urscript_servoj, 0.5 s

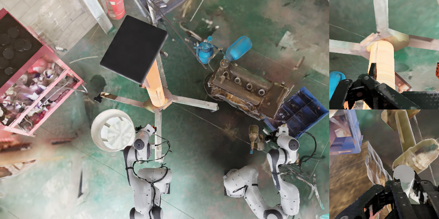R joints -150 82 124 -147 -45 98 -35, 309 -509 330, 31 22 -93, -59 81 0, 22. L joints 0 -63 9 -160 7 125 1, 349 363 404, 48 1 -88, -1 100 1, 87. Camera 1 7 2567, 21 10 -97, 2 -99 -10
servoj([-2.6133, 1.4381, 2.1644, -2.5679, -0.7918, 1.7185, -0.6097]) # right
rq_move(191) # right
servoj([-0.0031, -1.1013, 0.1616, -2.7847, 0.1228, 2.1881, 0.0175]) # left
rq_move(2) # left

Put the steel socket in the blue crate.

servoj([-2.5912, 1.4257, 2.0542, -2.4142, -0.8610, 1.6769, -0.7594]) # right
rq_move(254) # right
rq_move(0) # left
